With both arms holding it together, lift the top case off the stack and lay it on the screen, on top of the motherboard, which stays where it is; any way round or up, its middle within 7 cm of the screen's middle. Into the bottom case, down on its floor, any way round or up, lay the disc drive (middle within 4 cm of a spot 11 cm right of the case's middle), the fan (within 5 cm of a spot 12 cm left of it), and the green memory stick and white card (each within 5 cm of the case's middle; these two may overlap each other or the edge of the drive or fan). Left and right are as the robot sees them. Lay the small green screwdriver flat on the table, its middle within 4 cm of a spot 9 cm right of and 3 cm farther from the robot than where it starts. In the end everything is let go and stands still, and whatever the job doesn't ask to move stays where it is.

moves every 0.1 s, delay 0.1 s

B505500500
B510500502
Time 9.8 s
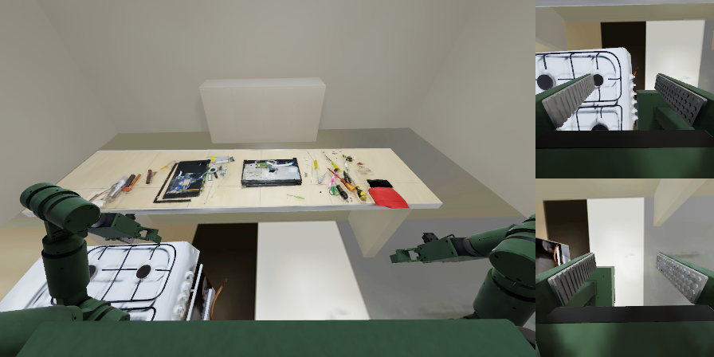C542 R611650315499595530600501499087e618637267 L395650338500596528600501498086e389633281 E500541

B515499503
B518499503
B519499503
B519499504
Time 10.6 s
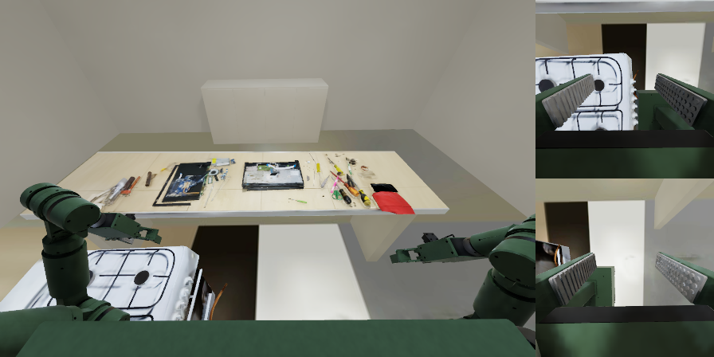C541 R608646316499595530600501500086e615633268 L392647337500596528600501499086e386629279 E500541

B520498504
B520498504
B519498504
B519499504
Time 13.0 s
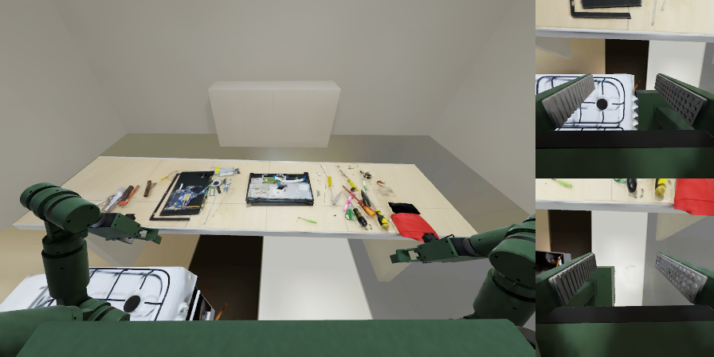C543 R611652315499595530600501501086e619639267 L395652334499596528600501499086e389635276 E500541

B520499504
B519500504
B519500504
B519500504
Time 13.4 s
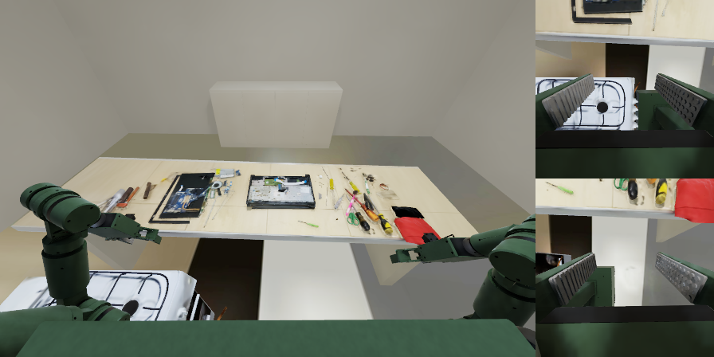C542 R608649318499595530600501501086e616636270 L392649337499596528600501500086e386632279 E500541

B519500504
B520500504
B520500504
B520500504
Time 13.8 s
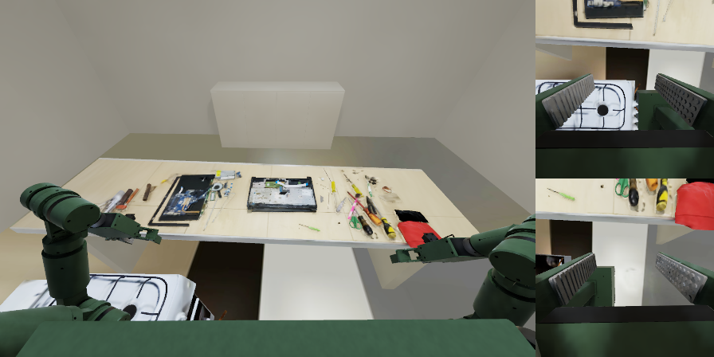C541 R609647318498595530600501502086e617634270 L393648335499596528600501501086e388630277 E500541

B520501504
B519501504
B519501504
B519501504
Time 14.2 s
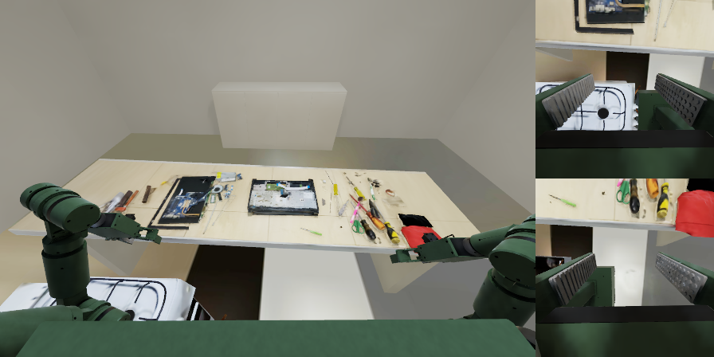C541 R611649316498595530600501502086e619636268 L395649333499596528600501500086e390632276 E500541

B519500504
B520500504
B520500504
B520500504
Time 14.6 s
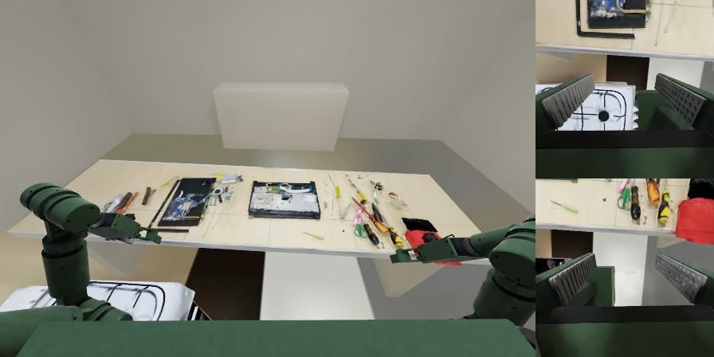C542 R606646322498595530600501502086e615633274 L390646339499596528600501500086e385629282 E500541

B520501504
B520501504
B519501504
B519501504
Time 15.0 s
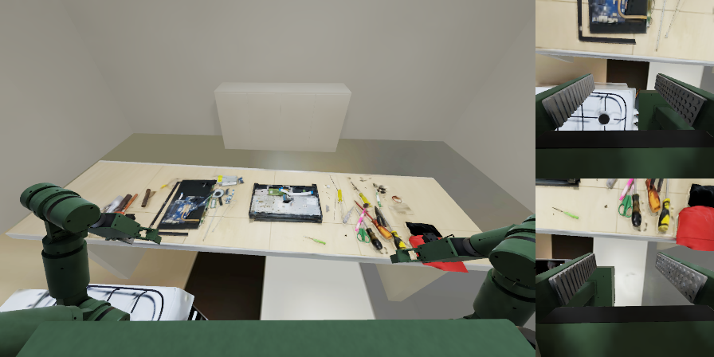C541 R606647319498595530600501502086e614634270 L390647336499596528600501500086e385630279 E500541

B519500504
B520500504
B520500504
B520500504
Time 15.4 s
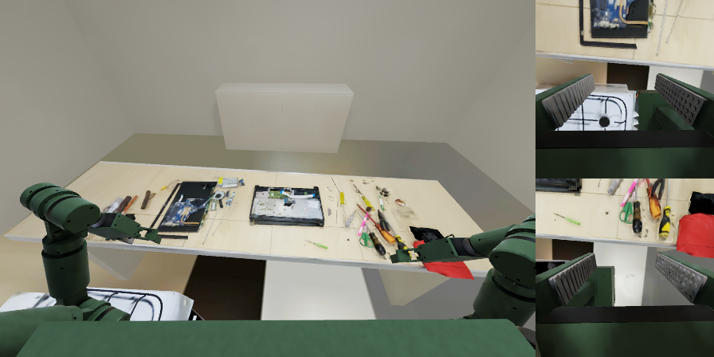C541 R607648317499595530600501501086e615635269 L391649337500596528600501499086e386632279 E500541

B520501503
B519501504
B519501504
B519501504
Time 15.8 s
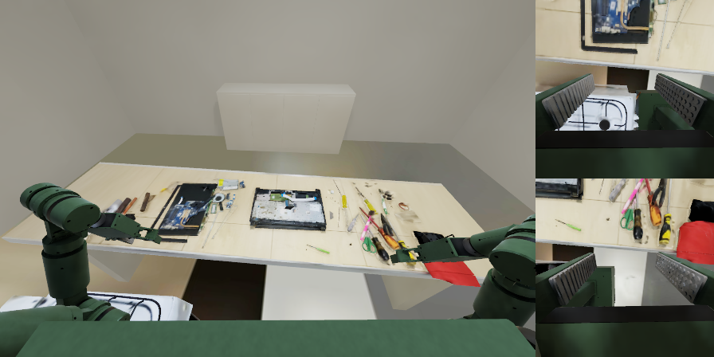C541 R610652314499595530600501500086e617639266 L394652336500596528600501498086e388635279 E500541

B520500504
B520500504
B520500504
B520500504
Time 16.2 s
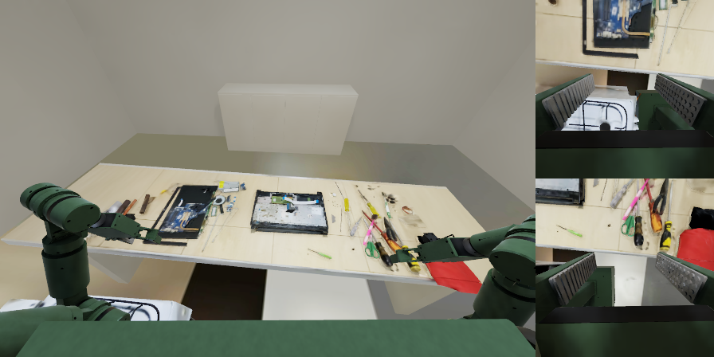C541 R609648315499595530600501500086e617635266 L394649335500596528600501499086e387631277 E500541

B520501504
B519501504
B519501504
B519500504
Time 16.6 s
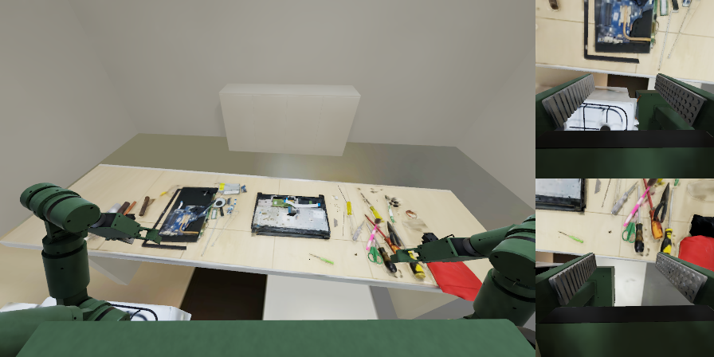C542 R609651316498595530600501502086e618638268 L393651334499596528600501500086e388634276 E500541

B520500504
B520500504
B520500504
B520501504
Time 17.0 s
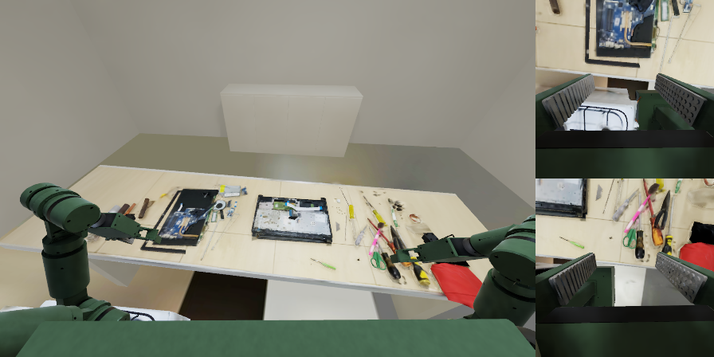C541 R610648318498595530600501502087e618635269 L394649335499596528600501500086e389631278 E500541

B520501504
B520501504
B520500504
B519500504
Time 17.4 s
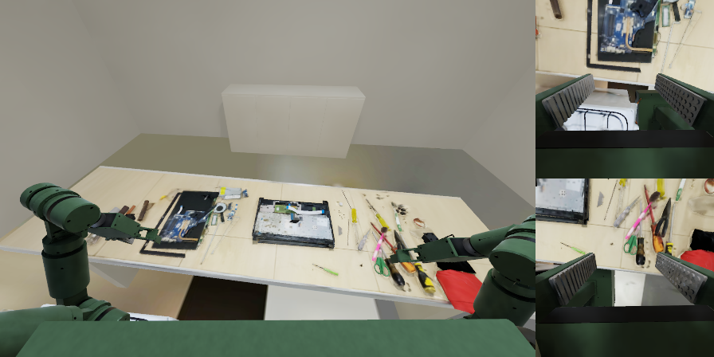C542 R606650316498595530600501501087e614637268 L390650333499596528600501500086e385633276 E500541

B519500504
B519500504
B519501504
B520501504
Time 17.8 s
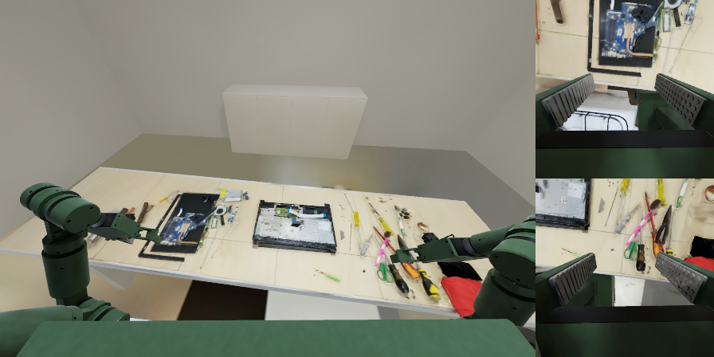C542 R610648317498595530600501502087e618635269 L394649334499596528600501500086e389631276 E500541

B520501504
B520500504
B520500504
B520500504
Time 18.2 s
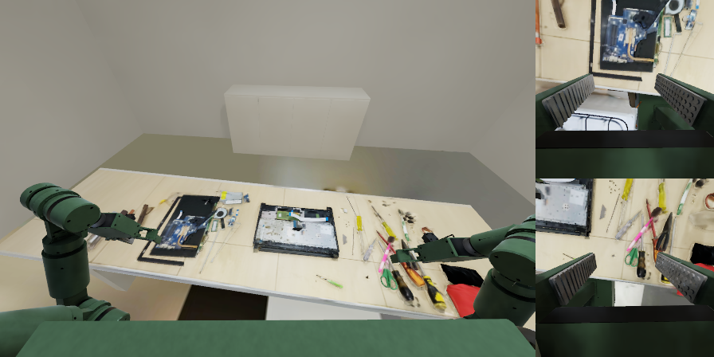C542 R610649319498595530600501502087e619636271 L394649335499596528600501501086e389632278 E500541

B520500504
B519501504
B519501504
B519501504
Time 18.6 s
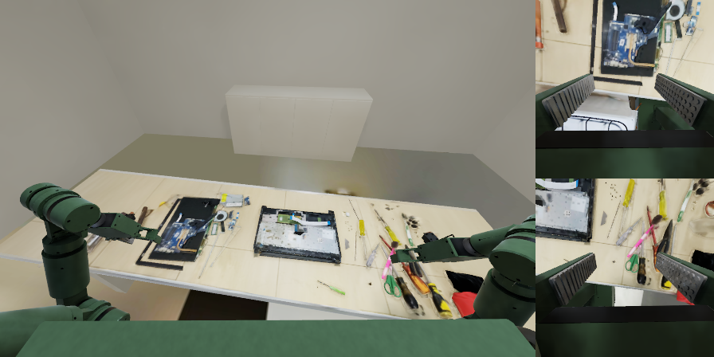C542 R609650317499595530600501501087e617637269 L393650335499596528600501500086e387633278 E500541

B515500503
B510500501
B505501501
hold
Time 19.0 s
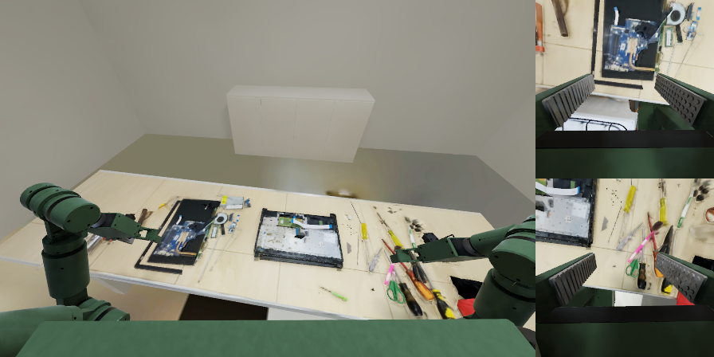C542 R608648316499595530600501501087e616636268 L392649335499596528600501500086e387632278 E500541

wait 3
B506502505
B511504510
B515505513
B518506516
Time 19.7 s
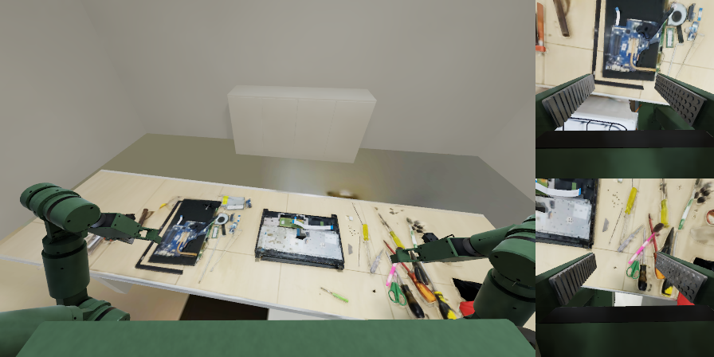C542 R608648317499595530600501501087e616636269 L392649335499596528600501500086e386632278 E500541

B518507517
B518507517
B518507518
B518507518
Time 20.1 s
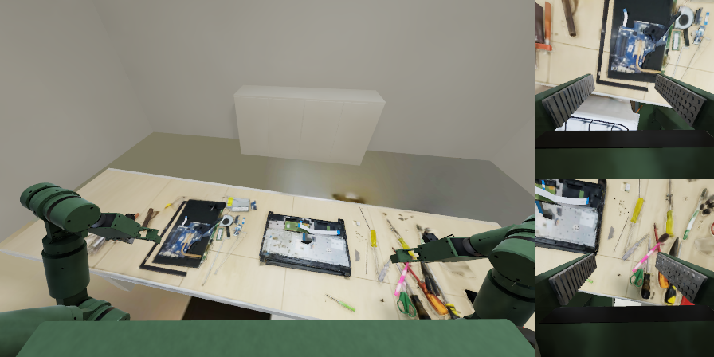C542 R608647317499595530600501501087e616634269 L392648335499596528600501500086e387630278 E500541

B518507518
B518507517
B518507517
B519507518
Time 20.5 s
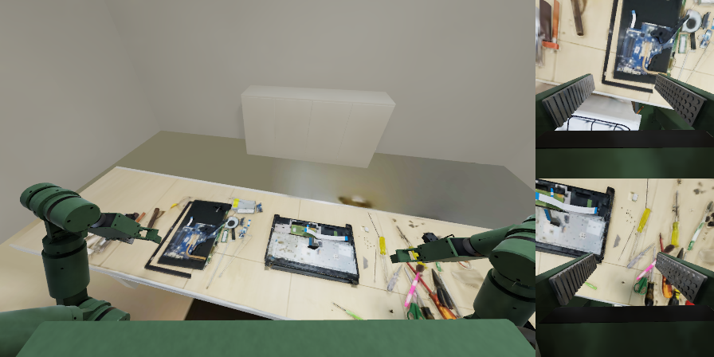C541 R608647317499595530600501501087e616634268 L393648336500596528600501499086e387630279 E500541

B519507518
B519506518
B519506518
B518506517
